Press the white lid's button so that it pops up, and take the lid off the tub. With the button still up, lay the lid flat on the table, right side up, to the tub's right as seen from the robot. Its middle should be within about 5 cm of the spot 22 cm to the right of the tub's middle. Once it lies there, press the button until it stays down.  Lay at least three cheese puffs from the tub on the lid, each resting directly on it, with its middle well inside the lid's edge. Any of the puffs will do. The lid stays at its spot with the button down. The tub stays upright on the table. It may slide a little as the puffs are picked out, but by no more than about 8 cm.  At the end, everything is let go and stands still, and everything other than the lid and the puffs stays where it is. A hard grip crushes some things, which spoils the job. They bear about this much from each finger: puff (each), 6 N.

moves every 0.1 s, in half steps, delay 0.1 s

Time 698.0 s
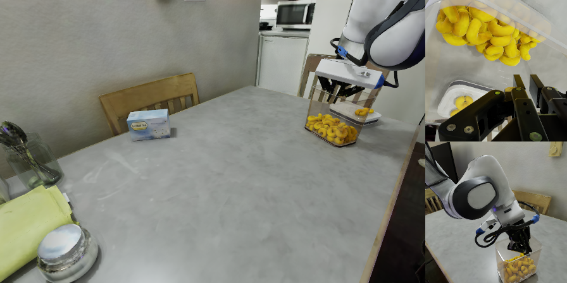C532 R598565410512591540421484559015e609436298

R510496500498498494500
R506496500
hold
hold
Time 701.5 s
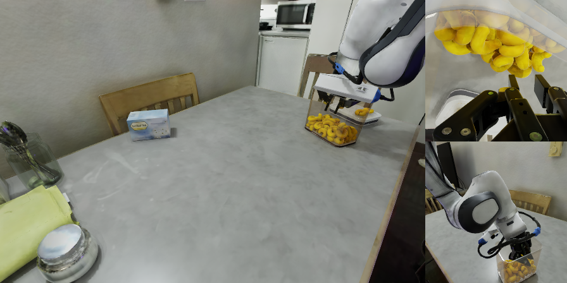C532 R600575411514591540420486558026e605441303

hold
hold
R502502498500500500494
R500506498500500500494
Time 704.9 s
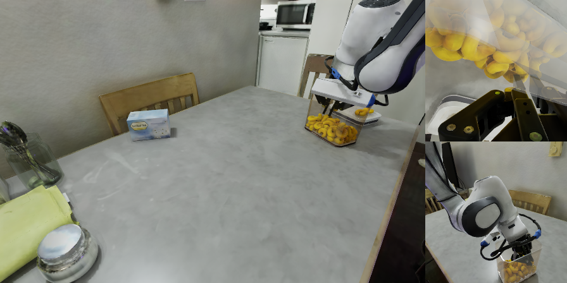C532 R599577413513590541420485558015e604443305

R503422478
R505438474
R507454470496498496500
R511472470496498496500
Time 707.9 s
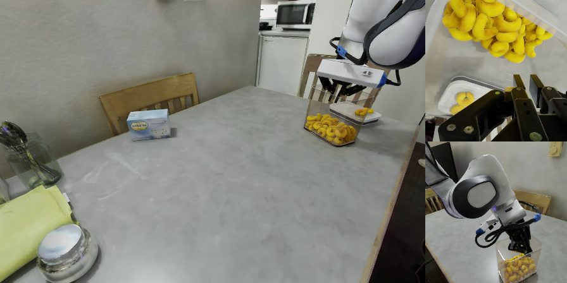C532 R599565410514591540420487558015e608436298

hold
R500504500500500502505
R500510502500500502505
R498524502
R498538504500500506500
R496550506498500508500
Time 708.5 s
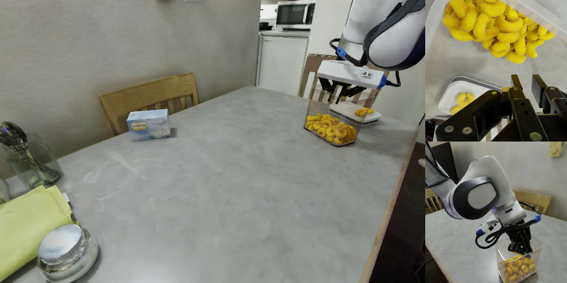C532 R599566410514591540419487558020e608437299

R494556506498500510500
R494546508498498508500
R494534508500498506500
R492518506
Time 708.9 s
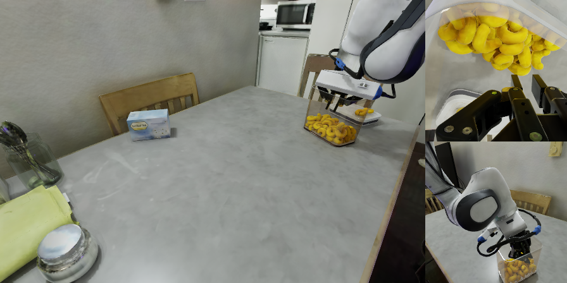C532 R600573410512591539421485559020e607440303

R492508504
R490502500
R492500500
R492500500
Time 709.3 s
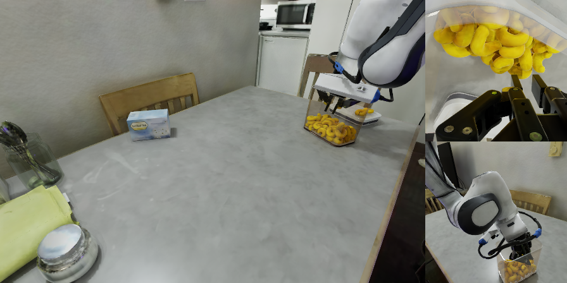C532 R599575411512591540421484559020e607441304

R492500498
R494500498
hold
hold
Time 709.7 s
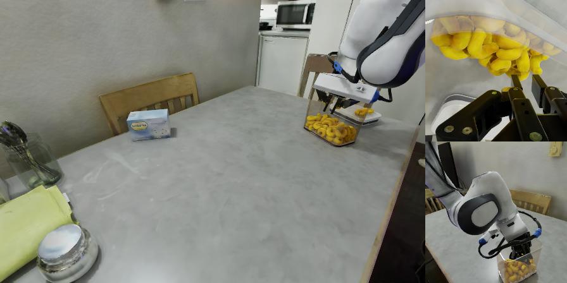C532 R598575411510591540420484558020e607441304

hold
hold
hold
hold
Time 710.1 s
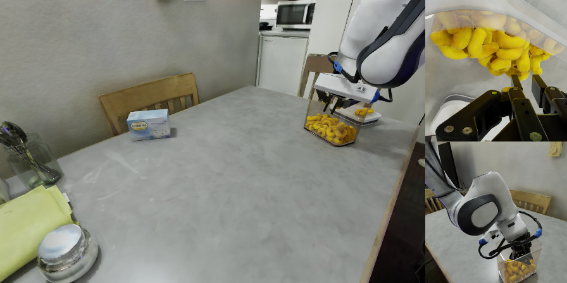C532 R598575411510591540420483558020e607441304

R500500500
R500504500
R502508502
R502514504
R502518506
R502520508
R500522508
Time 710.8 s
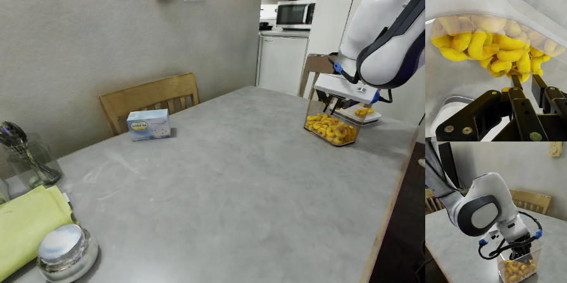C532 R599576411509591539420483558020e607442305

R500524510
R498522510
R498520510
R500516508
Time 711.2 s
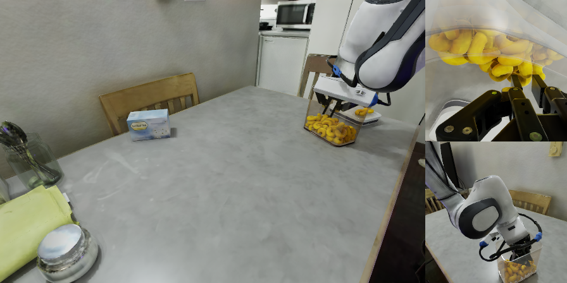C532 R598578411509591539420483558020e607443306

R500512508
R500510508
R500508506
R500508506
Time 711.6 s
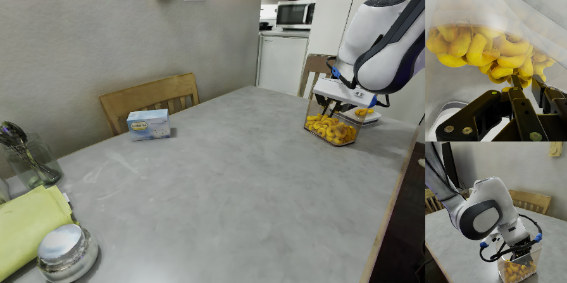C532 R598579412509591539420483558020e606443307

R500508506
R500506504
R500504502
hold
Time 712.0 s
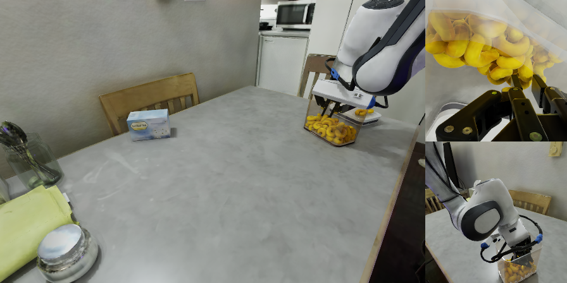C532 R598580412510591540420483558020e606444307

hold
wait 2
R500498500500500500495
R500498500500500500495
hold
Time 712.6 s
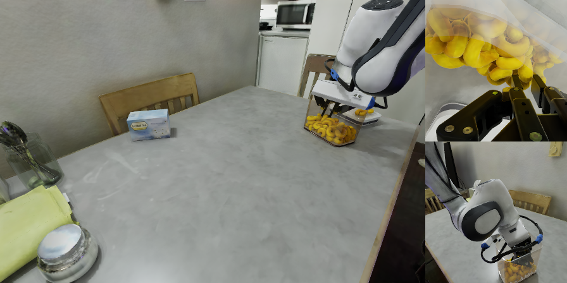C532 R598580412510591540420483558017e605445307

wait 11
R500494498
R500488498
R498480498
R498470498
R500470496
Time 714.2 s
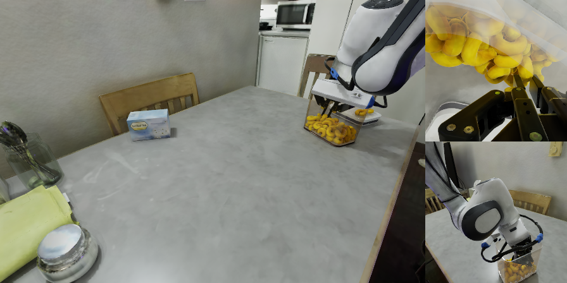C532 R598579413509591540420483558015e606444307

R502472494
R504480490
R504488488
R504494488
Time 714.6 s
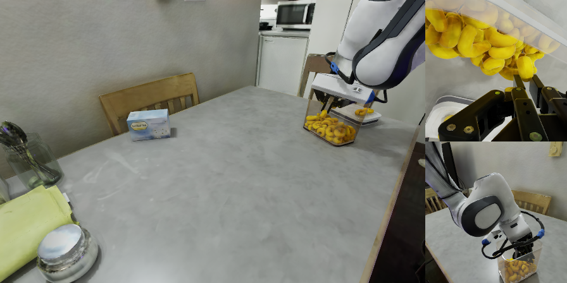C532 R597576414509591541421481558015e607443306

R505498486
R505498486
R505498486
R504496488
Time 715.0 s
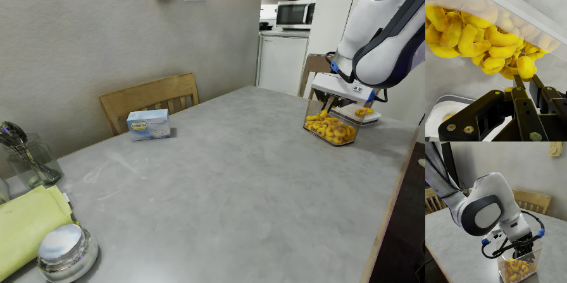C532 R597576414509591541421482558015e607442306

R502496490
R502496492
R502498494
hold
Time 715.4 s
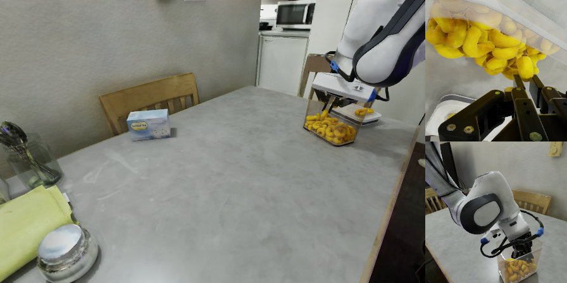C532 R598575412510591540420483558015e607442305

hold
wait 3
R498494502
R498488502
R496472500
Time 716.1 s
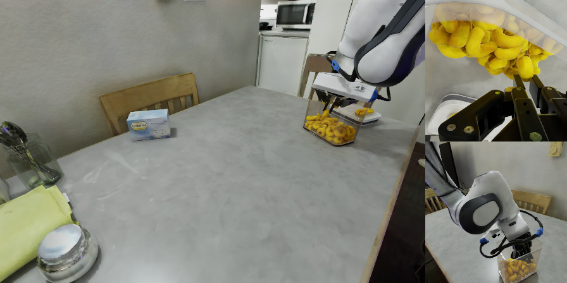C532 R598575412510591540420484558015e607441304

R494458498
R492434494
R492416490
R491398486
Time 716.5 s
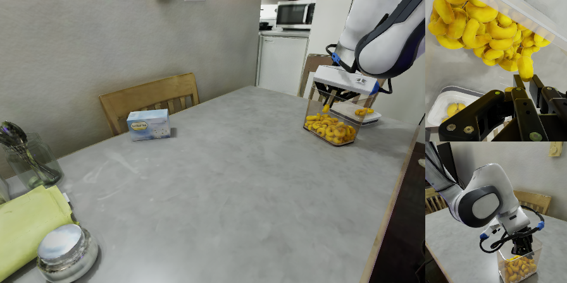C532 R597569413510591540420484558015e608438302

R491386484
R493380484498502504500
R498378488498504504500
R526394511496516512500
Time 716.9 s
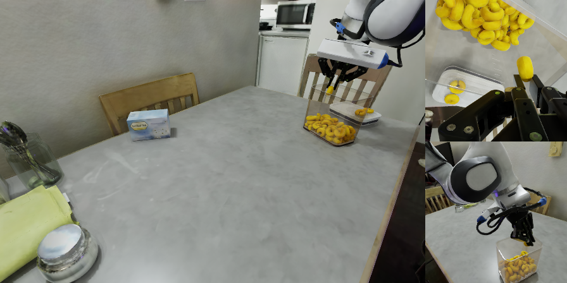C532 R596552412510591540420484558015e614431294

R553410534495526518500
R585444567495538526500
R604472592495546530500
R610500606495550532500
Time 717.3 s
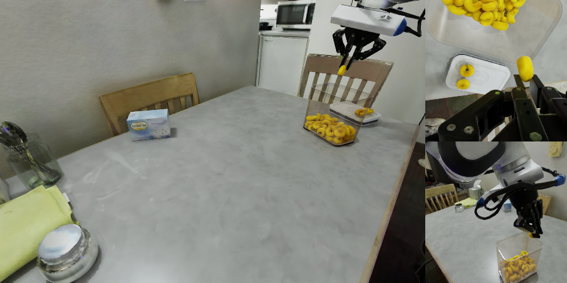C532 R605539415507593536431478569015e621427290

R607518614495550532500
R595546616497546532500
R587566617499542532500
R568596603505532530500
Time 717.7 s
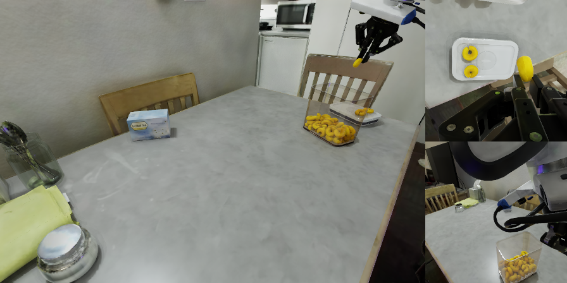C532 R624539427499594533455470584015e624431298

R554618592511524528500
R535634577517516521500
R523642563521510517500
R516634551521506513500
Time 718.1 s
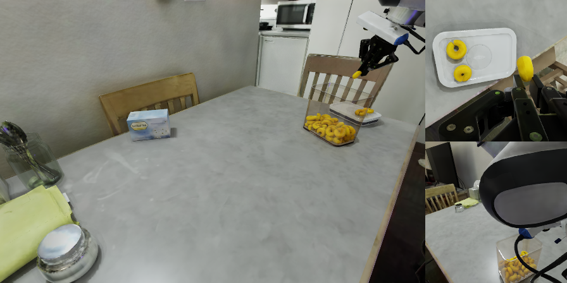C532 R632553435490592537469462587015e626439310

R514624545521504513500
R514600541516504509500
R516584537514504507500
R513564533510506506500
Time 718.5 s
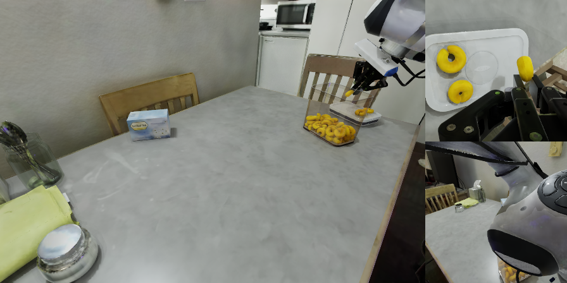C532 R633570438486589544471454584015e631447319

R509554530508506504500
R507544528506508504500
R507538526506508504500
R509530524504508504500
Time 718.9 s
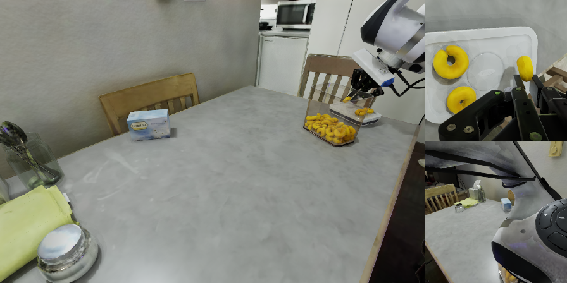C532 R633576439485588545471452583015e633451322

R511524522504508502500
R513520521504508502500
R513520519504508502500
R513520517504508502500
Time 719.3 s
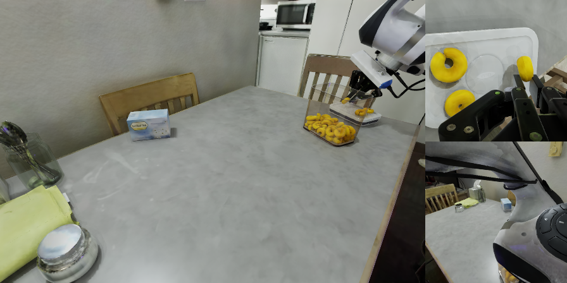C532 R633577440484588545471452583015e634452323

R513520517504508502500
R511520516504506502500
R506514512
R502508508
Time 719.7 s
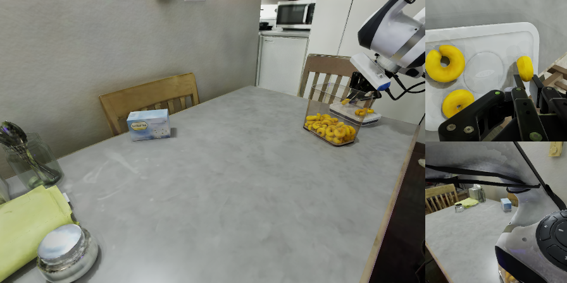C532 R635579441485587547474451583015e634454325

R500500504
R496496500
R496494498
R498496496
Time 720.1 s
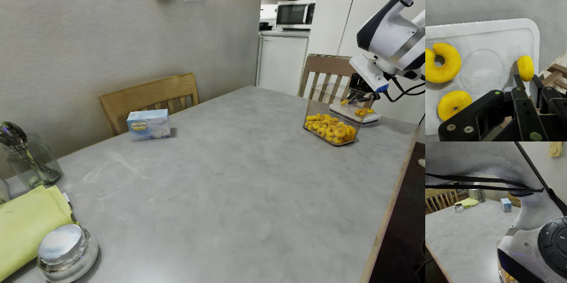C532 R635580442485586548474450583015e635455326

R500496496
R500496496
R500496496
R500496496
R500496496
R500496496
R500496496498500500512
R500496494498500500512
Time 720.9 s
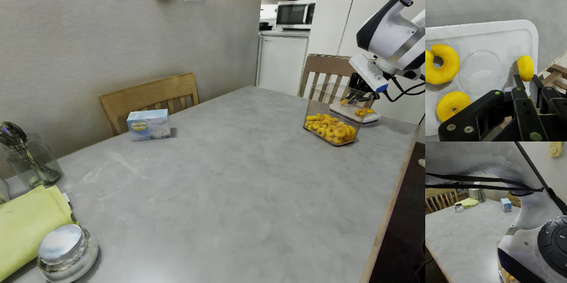C532 R635580442485586548474450582016e635455326

R500498494498500500510
R500500494
R500502492
R500502492
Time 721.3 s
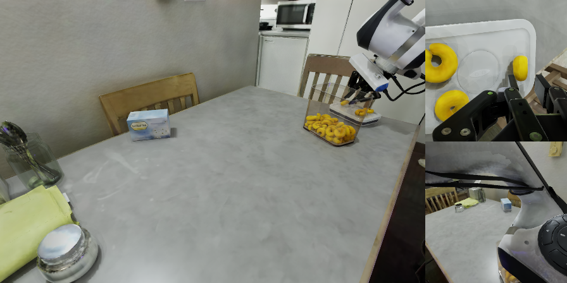C532 R635579443485586548474449582027e635455326

R500502494
R498500496
hold
hold
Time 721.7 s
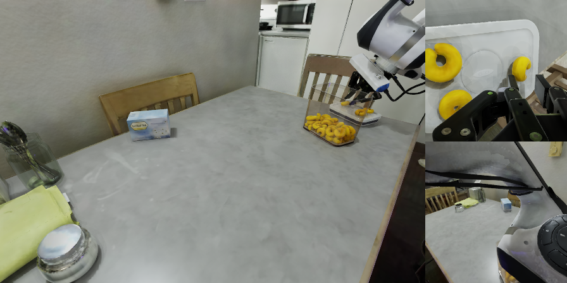C532 R635580442485587548474450583027e635455325

hold
hold
hold
hold
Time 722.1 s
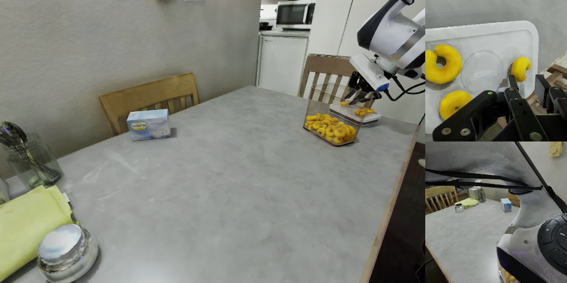C532 R635579442485587547474450583027e635454325

hold
R506498500
R510494500
R518482495
R524472491498498498500
R521454475486496497500
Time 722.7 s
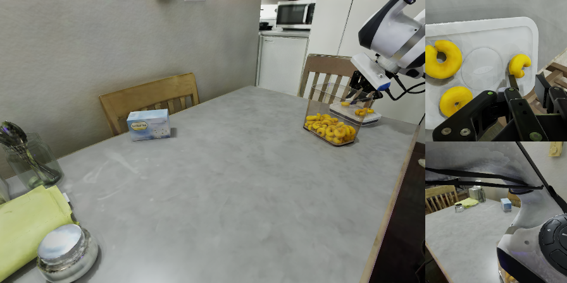C532 R636579442485587547475450583027e634453324

R514438461478496493500
R504422450470496489500
R494414440465494487500
R490422442468494489500
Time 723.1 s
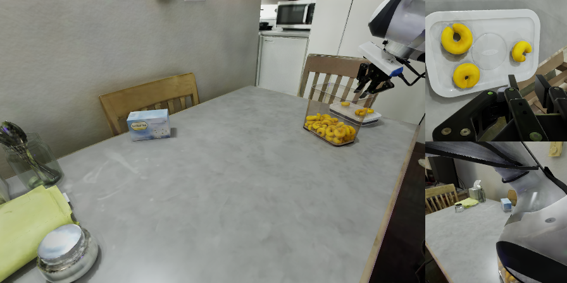C532 R639570437488592536470462588027e631448320

R494434450472496489500
R499456464480496493500
R501474478486496495500
R500492490492498496500
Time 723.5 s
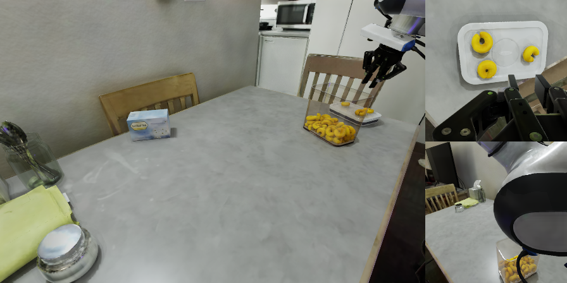C532 R638560430491597522468477592027e627441313

hold
R494502506
R492502508
R494502510
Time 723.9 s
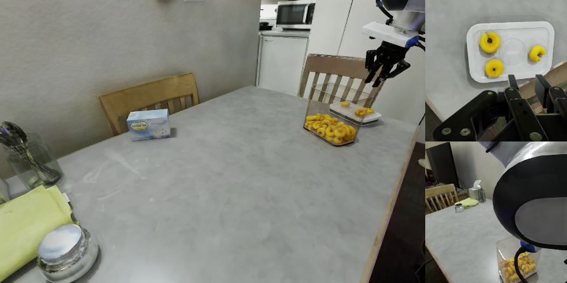C532 R639559428492598519468480592027e627440312

R494502510
R498502510
R498502510
R500502510
R500502510
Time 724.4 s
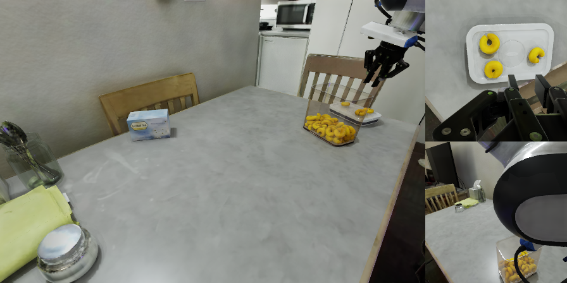C532 R638559428492598519467480592027e627441312

R500504508
R500504506
R500502504
hold
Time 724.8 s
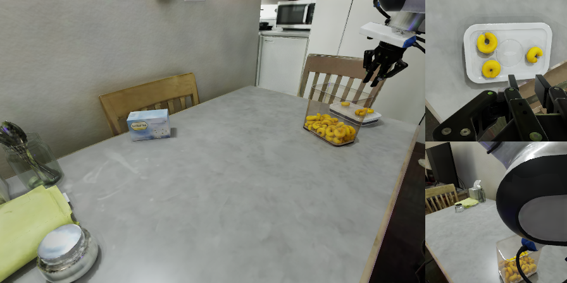C532 R638559429493598519466480592027e626441313

hold
hold
hold
hold
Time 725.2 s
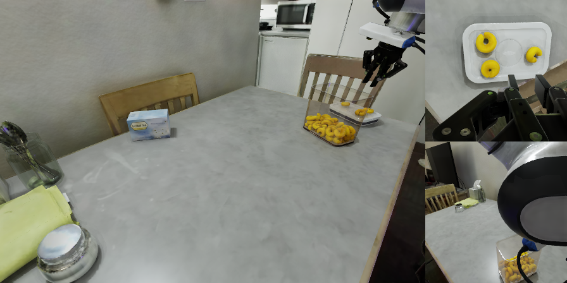C532 R638559429493598519466480592027e626441313

hold
hold
hold
hold
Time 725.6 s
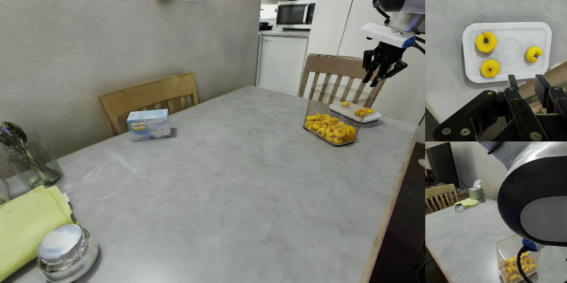C532 R638559429493598519466480592027e626441313

hold
hold
hold
hold
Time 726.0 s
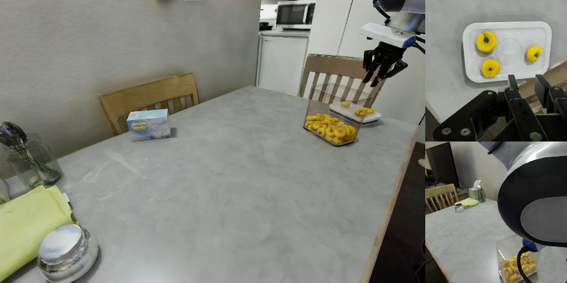C532 R638559429493598519467480592027e626441313

hold
hold
hold
hold
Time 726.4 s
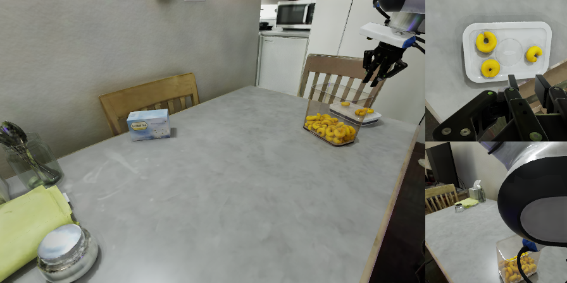C532 R638559429493598519466480592027e626441313

done
